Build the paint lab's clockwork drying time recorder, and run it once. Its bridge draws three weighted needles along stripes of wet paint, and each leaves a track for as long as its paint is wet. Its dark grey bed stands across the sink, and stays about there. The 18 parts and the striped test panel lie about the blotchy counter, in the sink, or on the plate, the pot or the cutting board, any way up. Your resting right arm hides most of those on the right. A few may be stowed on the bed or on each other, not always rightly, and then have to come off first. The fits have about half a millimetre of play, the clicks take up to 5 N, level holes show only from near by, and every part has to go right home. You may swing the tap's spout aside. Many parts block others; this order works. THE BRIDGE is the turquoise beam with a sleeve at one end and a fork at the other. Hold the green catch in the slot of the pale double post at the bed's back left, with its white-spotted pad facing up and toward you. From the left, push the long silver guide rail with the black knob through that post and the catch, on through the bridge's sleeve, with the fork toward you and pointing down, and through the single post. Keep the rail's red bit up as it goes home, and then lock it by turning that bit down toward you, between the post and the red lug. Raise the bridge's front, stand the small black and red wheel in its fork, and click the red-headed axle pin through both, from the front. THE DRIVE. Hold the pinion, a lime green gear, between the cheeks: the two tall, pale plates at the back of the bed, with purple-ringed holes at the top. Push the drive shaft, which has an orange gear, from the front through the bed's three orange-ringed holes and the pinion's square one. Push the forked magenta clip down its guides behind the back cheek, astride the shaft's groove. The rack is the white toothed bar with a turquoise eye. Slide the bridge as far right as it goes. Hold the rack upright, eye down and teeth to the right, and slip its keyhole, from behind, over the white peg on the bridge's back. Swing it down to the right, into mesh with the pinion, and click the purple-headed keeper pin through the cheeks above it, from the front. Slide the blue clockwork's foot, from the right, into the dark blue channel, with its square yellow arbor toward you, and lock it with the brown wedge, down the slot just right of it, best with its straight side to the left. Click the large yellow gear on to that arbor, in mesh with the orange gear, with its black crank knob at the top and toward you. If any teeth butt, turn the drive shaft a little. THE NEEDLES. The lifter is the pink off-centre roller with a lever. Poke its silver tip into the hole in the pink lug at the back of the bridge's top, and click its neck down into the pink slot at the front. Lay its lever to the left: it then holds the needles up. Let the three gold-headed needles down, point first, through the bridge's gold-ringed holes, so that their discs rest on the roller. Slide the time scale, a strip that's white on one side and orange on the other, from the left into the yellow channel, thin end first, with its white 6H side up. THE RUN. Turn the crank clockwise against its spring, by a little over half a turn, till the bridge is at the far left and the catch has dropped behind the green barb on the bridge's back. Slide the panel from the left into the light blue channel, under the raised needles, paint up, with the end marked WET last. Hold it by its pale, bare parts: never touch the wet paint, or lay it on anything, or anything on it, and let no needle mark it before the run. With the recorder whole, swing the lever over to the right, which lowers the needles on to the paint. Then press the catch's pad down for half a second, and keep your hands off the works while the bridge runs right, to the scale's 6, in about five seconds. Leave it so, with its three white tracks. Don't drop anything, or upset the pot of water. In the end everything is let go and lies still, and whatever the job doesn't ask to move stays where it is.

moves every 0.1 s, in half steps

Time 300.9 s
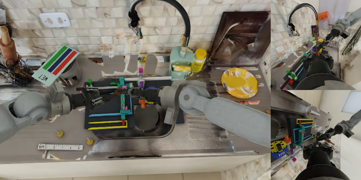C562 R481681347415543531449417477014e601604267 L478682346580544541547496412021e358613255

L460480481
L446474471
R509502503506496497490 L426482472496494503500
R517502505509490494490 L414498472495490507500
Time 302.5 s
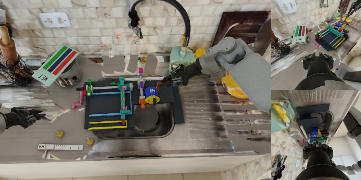C562 R524691360428569495501493400014e594608278 L406699333537578550580501440021e346619213

R531554513519478491490 Le522436508
R508554509506496497490 L497506496
R498536502 L502504498
R498512498 Le507484505
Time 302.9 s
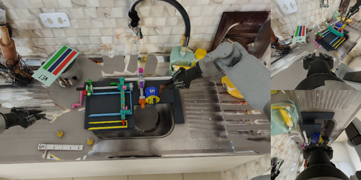C562 R527699361430572495506498400014e593611281 L405699333537578550580501440021e348613214

Le509478505
hold
hold
hold
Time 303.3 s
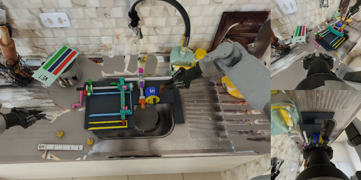C562 R527699361430572495506498400014e593611281 L405699332537578550580501440021e349611214

hold
hold
hold
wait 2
R498506500
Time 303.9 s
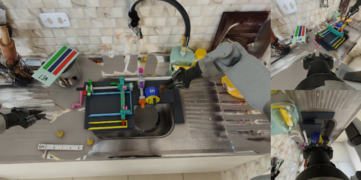C562 R527699362430572495506499400014e592611281 L405699332537578550580501440021e349610214

R498512502498500502490
R500520500
R502522502
R501520504
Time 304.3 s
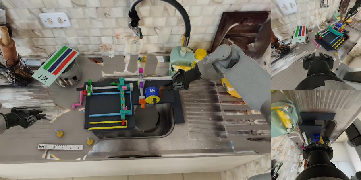C562 R527703362430571494506498400014e592613283 L405699332537578550580501440021e349610214

R501520504498500502490
R501514504
R503512504
R501510504
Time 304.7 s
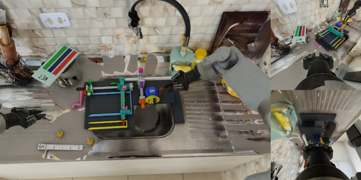C562 R527706362429570494506497400014e592615284 L405699332537578550580501440021e349610214

R500512502
R498512502500500502490
R501514504
R501510504
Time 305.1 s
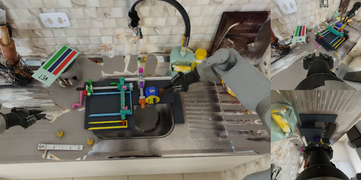C562 R527709362429570493507497400014e592617285 L405699332537578550580501440021e349610214

hold
hold
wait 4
R500502500500500502490
R500504498501500504490
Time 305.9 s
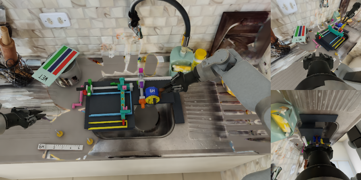C562 R527709363428569494507498400014e592617285 L405699332537578550580501440021e349610214

R500506498
R500506500501498504490
R500506500
R500508500
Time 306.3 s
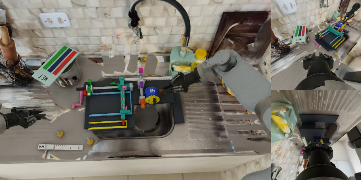C562 R527710363427568493508498400014e592619285 L405699332537578550580501440021e349610214

R500500500
hold
hold
hold
hold
R500502498
hold
R500504498
R500504498
R500504498
R500502498
hold
R500502498
R500502498
R500502498
R500504498
R500504498
R500504498
R500500500
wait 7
R500496500500500498490
R500494500501500496490
R500494498503500491490
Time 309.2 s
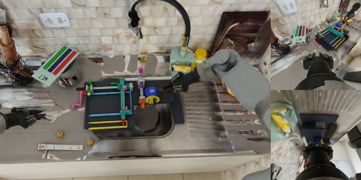C562 R527709363428569494507499400014e592618285 L405699332537578550580501440021e349610214

R499496496502500487490
R499498496501500492490
R500498498
R504500497
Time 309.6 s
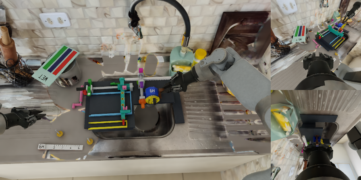C562 R527709362431572494507499400014e591615285 L405699332537578550580501440021e349610214

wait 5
R502502500
R502504500
R502506500
R502508500
R500510500
R500510500
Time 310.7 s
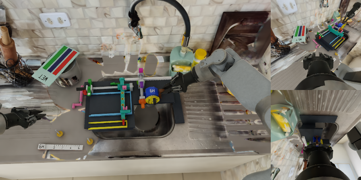C562 R527710362431573494507499400014e591615285 L405699332537578550580501440021e349610214

R500512500
R500516500
R500512500
R500512500
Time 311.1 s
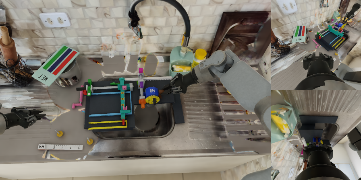C562 R527712362431572495507499400014e591616285 L405699332537578550580501440021e349610214

R500514500
R500514500
R500514500
R500516500
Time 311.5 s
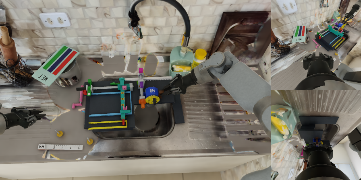C562 R527714362431572495507499400014e591617286 L405699332537578550580501440021e349610214

R502516500
R502514500
R502514500
R504514501
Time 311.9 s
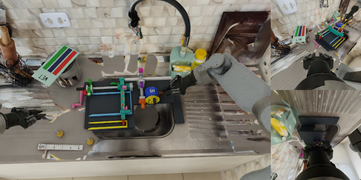C562 R527715362431572495507499400014e591618286 L405699332537578550580501440021e349610214

R504512501
R504510499
R500500500500500500490
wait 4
R500506500
R500512500
R500516500
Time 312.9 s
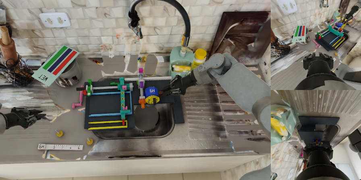C562 R527715362431572494507499400014e591618286 L405699332537578550580501440021e349610214

R500520500
R500520500
R500518500
R500516500
R500514500
R500514500
R500500500500500500490
hold
R500500500
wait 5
R500500500500500500518
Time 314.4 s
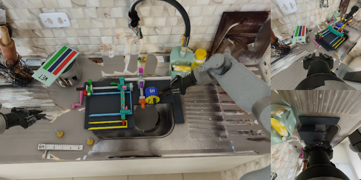C562 R527716362430572494508500400014e591619286 L405699332537578550580501440021e349610214

R500500500500500500518
R500500500500500500514
hold
hold
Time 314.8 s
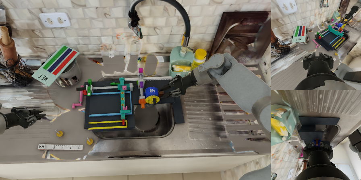C562 R527716362431572495508500400030e591618286 L405699332537578550580501440021e349611215

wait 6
R508492499 L515514518499488496500
R516484499 L531530535500474490500
R531468503500502500500 L558556555501458482500e490540569
R541456505498504500500 L574570572502444477500e508512612
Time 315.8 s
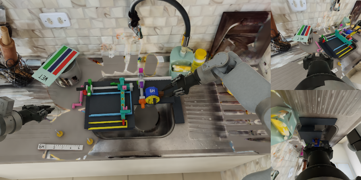C562 R530712362430571494508498400030e592617284 L412706344530574561593493463021e348616226

R524458498485526497500 L582578573500442478500
R500466488471546495500 L582580573500442478500
R485474474465550498500 L567564559501456484500
R488482478463552498500 L546550545500468488500
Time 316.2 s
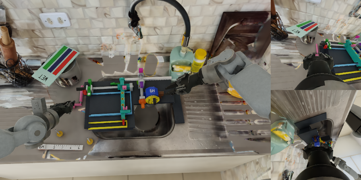C562 R531705360431572502474478406030e596610277 L427720357515570570598479500021e357614254

R490486479461552499500e501458471 L519520527501482494500
R489484484463552498500e499458474 L506504509
R493488485463554498500 L497498505
R491486483464554502500
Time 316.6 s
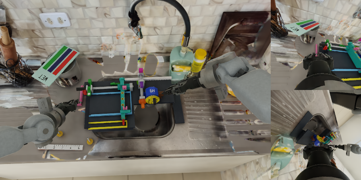C562 R529702357433574509440454434030e597603271 L429722359513570570597478504021e360615260

R493490483464554504500
R491488485464554504500e480452479
R493488485465554506500e463438484
R498492486466552504500
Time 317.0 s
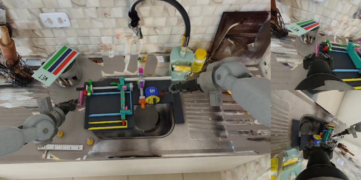C562 R527699356434573518425438478030e594595267 L428722360513570571597478504021e360615260

R499496484467554506500
R495494483467554508500e451442486
R495494483467554508500e441440490
R500496486467554508500
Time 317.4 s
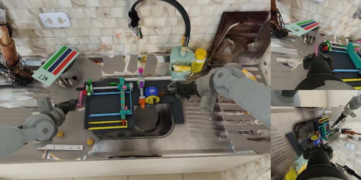C562 R525697354437573526431432526030e586584264 L428722360513570571597478504021e360615260

R500496486468554512500
R500496488468554512500
R498496488470554513500e492480477
R498496486470554513500e511490472
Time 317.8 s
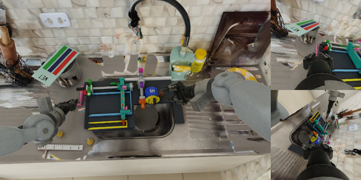C562 R525696352442574535459437566030e579578261 L428722360513570571597478504021e360615260

R489492486471554521500
R488490488473554521500
R494494487471556521500
R493496485473554521500
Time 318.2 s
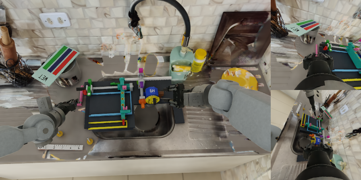C562 R523694351447573543502450587030e581576256 L428722360513570571597478504021e360615260

R493496485474554523500
R491496483474554525500e526504475
R489496486476554527500e534510476
R485496486477554528500
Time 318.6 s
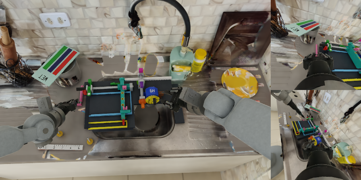C562 R523693350453572551547472584030e585576251 L428722360513570571597478504021e360615260

R485500484477552528500
R485502482479552528500
R484510480482546525500
R482516477486536523500e532524498
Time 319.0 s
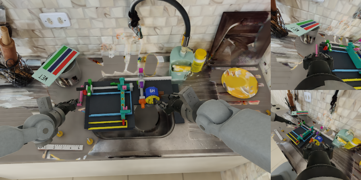C562 R521694348459571557578495563030e589578249 L428722360513570571597478504021e360615260

R487514484492518512500e525520502
R490508492
R496500501
hold
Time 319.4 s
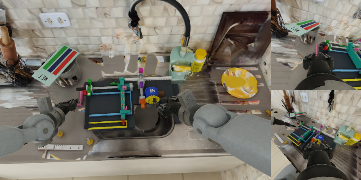C562 R520695346459571557581499559030e592580249 L428722360513570571597478504021e360615260

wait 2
L502510510
L503522520
L505532530
L506534533
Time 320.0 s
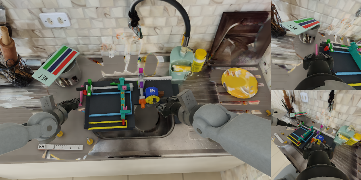C562 R520695346459571557581499559030e592581249 L430727364513570570597477504021e362617265

L504530532
L500516520
L501512516
L505514515
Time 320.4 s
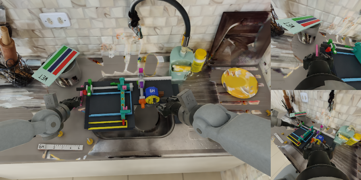C562 R520695346459571557581499559030e592581249 L430731368513570571597477505021e365619269

L505514515
L502510514
L502508512
L502508510
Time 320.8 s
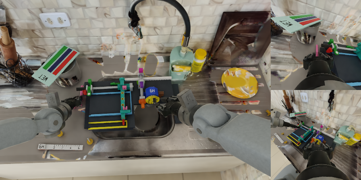C562 R520695346459571557581499559030e592581249 L430733370513570571597477505021e367620272

L504508510
L504508510
L503506508
L501502506
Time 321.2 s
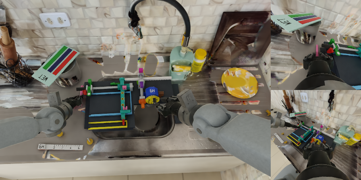C562 R520695346459571557581499559030e592581249 L430735372513570571597477505021e368621273

hold
hold
hold
hold
L502500500498500500479
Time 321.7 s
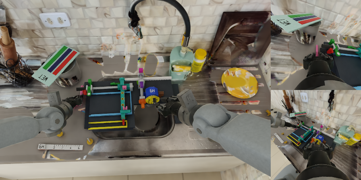C562 R520695346459571557581499559030e592581249 L431735372513570570597477505017e368621273

L502500500498500500479
L500498500500500500487
L498500500500500500487
L500500500500500500487
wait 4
L499490496
L498480490
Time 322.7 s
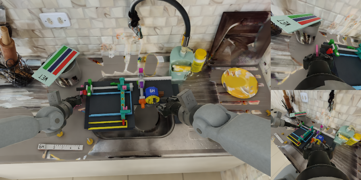C562 R520695346459571557581499559030e592581249 L431733372513570570597477505014e367620272

L495470472
L494466454
L496460442
L498458433
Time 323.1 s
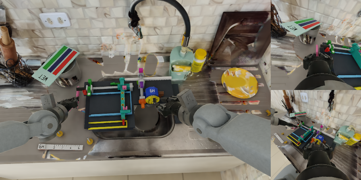C562 R520695346459571557581499559030e592581249 L428725363512570571597478505014e362617263

L497454425
L498452417e451508417
L510438427501504504490e458508422
L524428439501508506490
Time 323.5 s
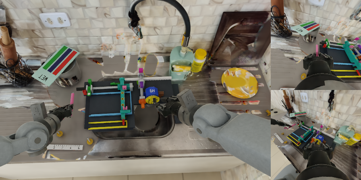C562 R520695346459571557581499559030e592581249 L427714349511570570598480504014e354615250

L547416467503526520490
L559420488504538536490
L559438500508546545490
L551460499508550547490
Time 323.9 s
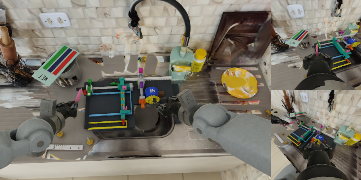C562 R520695346459571557581499559030e592581249 L438700346512571570597507476014e360604250

L542480497506550548490
L540484499506550548490
L536488500506550548490e549454522
L533488500508550547490e554450519
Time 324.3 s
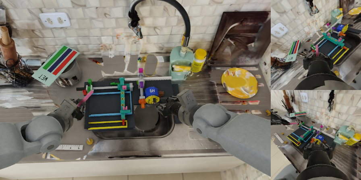C562 R520695346459571557581499559030e592581249 L446697346513571569573540444014e370593254

L531494501506548548490
L526498499506548548490
L525498502506550548490
L524500500506550548490e602424500
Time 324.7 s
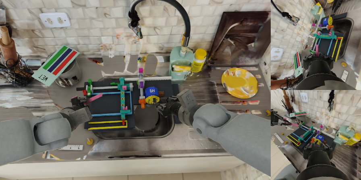C562 R520695346459571557581499559030e592581249 L452696345514573567530562427014e383583257

L522500500508548547490e619420493
L518500501509548549490
L518502501506548548490
L521500502506550546490
